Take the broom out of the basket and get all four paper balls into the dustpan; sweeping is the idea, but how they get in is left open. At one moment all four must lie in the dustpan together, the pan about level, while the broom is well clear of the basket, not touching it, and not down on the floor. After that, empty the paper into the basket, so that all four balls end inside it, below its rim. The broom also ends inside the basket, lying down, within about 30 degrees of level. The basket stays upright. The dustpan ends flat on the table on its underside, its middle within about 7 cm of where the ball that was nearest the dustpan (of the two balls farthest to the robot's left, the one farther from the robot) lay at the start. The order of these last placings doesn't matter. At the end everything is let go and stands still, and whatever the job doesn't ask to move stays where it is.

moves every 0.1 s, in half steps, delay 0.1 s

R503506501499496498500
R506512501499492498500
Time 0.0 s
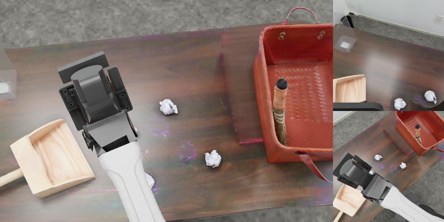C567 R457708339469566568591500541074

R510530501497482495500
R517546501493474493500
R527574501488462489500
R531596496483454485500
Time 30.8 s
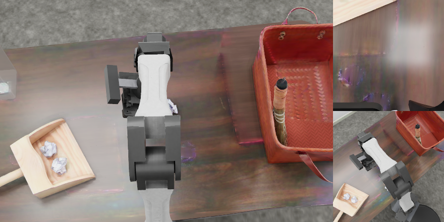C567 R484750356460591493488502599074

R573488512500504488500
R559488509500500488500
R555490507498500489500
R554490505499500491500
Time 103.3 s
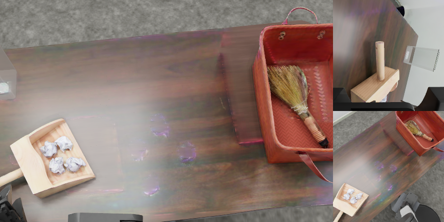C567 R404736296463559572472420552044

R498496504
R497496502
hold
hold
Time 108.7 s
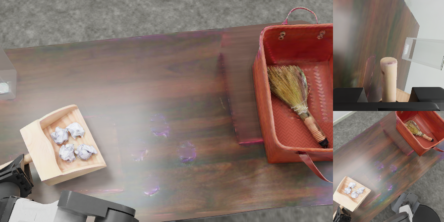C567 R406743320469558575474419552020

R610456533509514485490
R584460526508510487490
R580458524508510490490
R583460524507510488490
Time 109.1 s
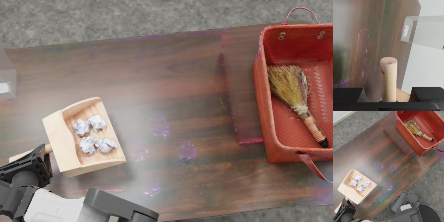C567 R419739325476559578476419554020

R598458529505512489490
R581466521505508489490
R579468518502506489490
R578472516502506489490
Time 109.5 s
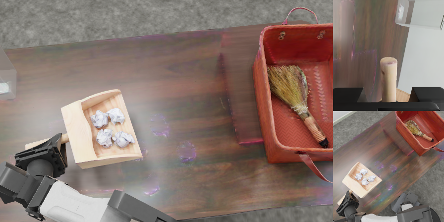C567 R430734330483557580480418554020

R592468523502508489490
R576472517502506489490
R573474517501504490490
R572476515500504488490
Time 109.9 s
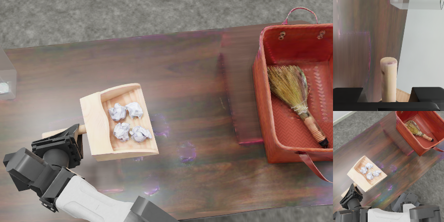C567 R442730335489557582484418555020

R587474520498506489490
R571476513501504490490
R571476513501502490490
R571478513498502489490
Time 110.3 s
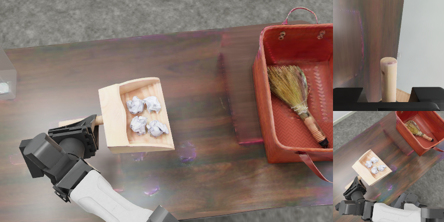C567 R452727339494557582487418556020

R584474519498504489490
R566478514499504491490
R561476513499502491490
R562474514499500491490
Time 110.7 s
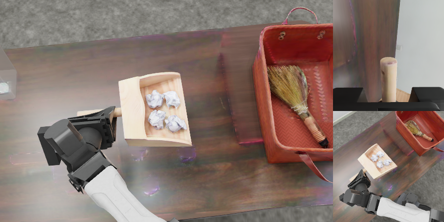C567 R464724343500557582489419557020

R576466522500504493490
R561464517503502493490
R555460519504500495490
R553454523505500497490
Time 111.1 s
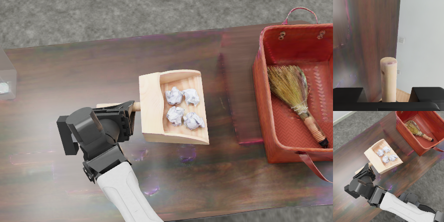C567 R475724346506560580491420560020

R567444530505504497490
R553442525508502497490
R549440528509500496490
R552444528508500497490
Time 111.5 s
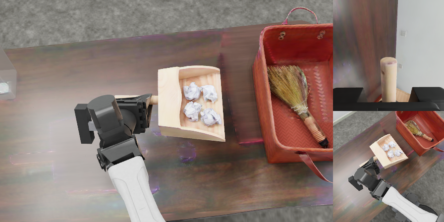C567 R486721350511561579495421561020

R567442533507502496490
R550446529508502495490
R547452531506500494490
R548458533504500495490
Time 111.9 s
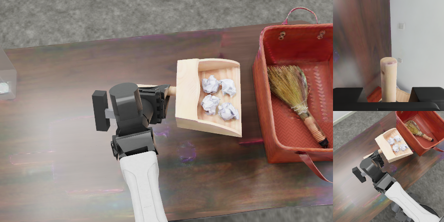C567 R497716354516559579499420560020

R566454538504504495490
R553454530506502494490
R550454532506500494490
R552456535506500494490
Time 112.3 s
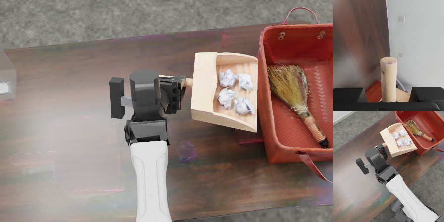C567 R508714358520560577503421561020

R568454542506504494490
R551456531506502494490
R551456531506502494490
R555460533506502494490
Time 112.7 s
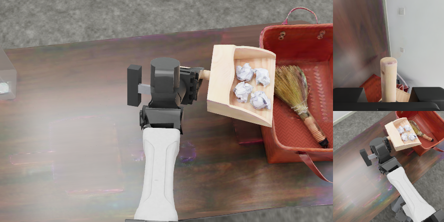C567 R518712362525560576506421561020

R572460541506504494490
R557464532507504493490
R555464533507502493490
R556462538507502493490
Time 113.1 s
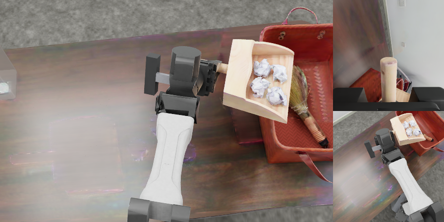C567 R528712366529562573510422562020

R574460547509504492490
R562458536509504492490
R561460534509504492490
R560460540511504491490
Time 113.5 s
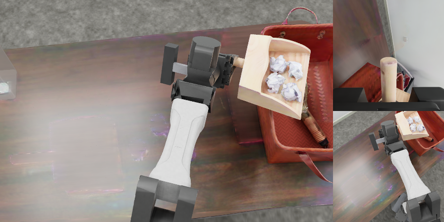C567 R540712370533562571514422562020

R574458547511506491490
R559462535509504492490
R562458536511504495490
R562454540513504498490
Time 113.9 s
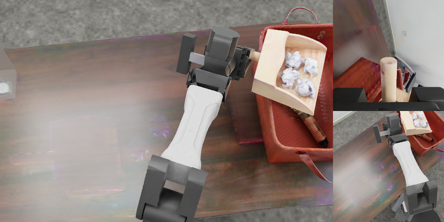C567 R549713375537562569517422561020

R554454539513504498490
R547454531517504508490
R536458526518504517490
R525454527524502530490
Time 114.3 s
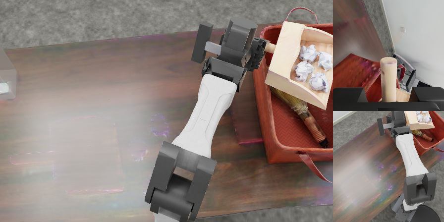C567 R559710380538560570523420556020

R515452523529500536490
R504456514530500542490
R499460513532498546490
R502464513532498549490
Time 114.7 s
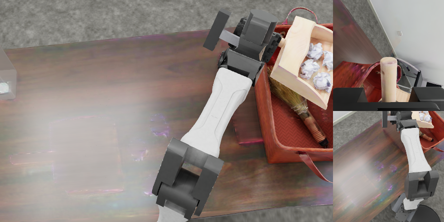C567 R563706382529558576540420545020

R504468514533496550490
R509470511535496549490
R513470508535496549490
R517470508535496549490
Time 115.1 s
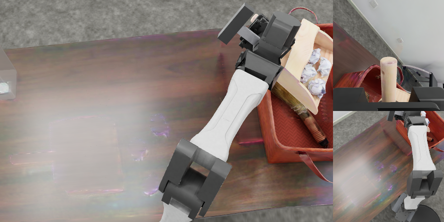C567 R566706381519555582558427536020

R522464512536496548490
R522460512536496544490
R518456512533494536490
R514450517532494527490
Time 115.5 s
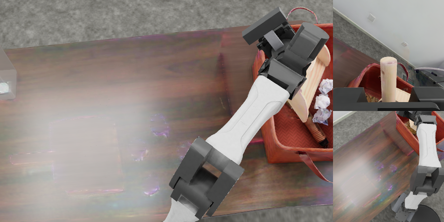C567 R572710378508550587579444525020

R506446520529492515490
R504446521527492511490
R506446520524492508490
R512448518524494508490
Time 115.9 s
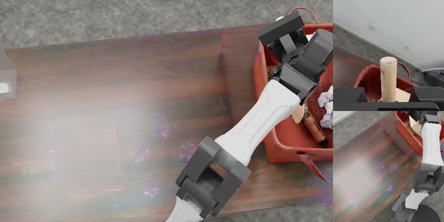C567 R574709378503546589584451522020

R514450515523494506490
R513452513522496505490
R512452514521494503490
R508452516519494500490
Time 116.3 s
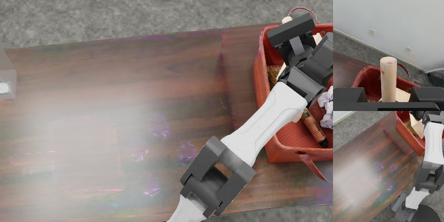C567 R576709378500542591588456520020

R504450517519494497490
R501450516517494493490
R501450516516494492490
R500454514514494493490
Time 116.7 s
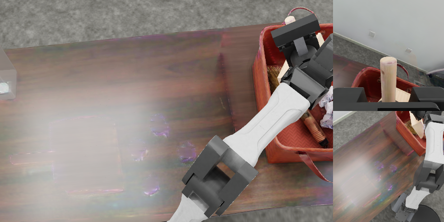C567 R576709378499541591589458519020

R500454514514496493490
R502456513514496493490
R501464509510498493490
R501474504507498496490
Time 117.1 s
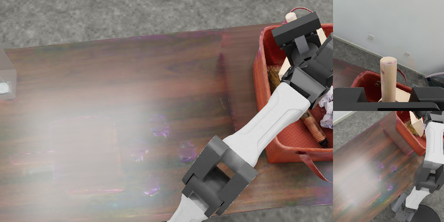C567 R576705380498536593588455519020

R500484500
R499494498
hold
hold
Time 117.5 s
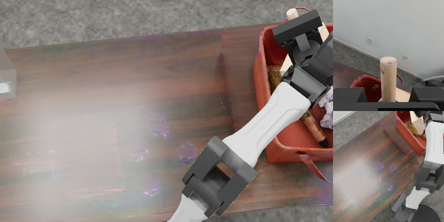C567 R577704381498534594587454518020

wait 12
R494498499498500497490
R493498500496500493490
R482496502492502484490
R472494504488502474490
R459494507483502463490
R445498515479498457490
R444506517473498451490
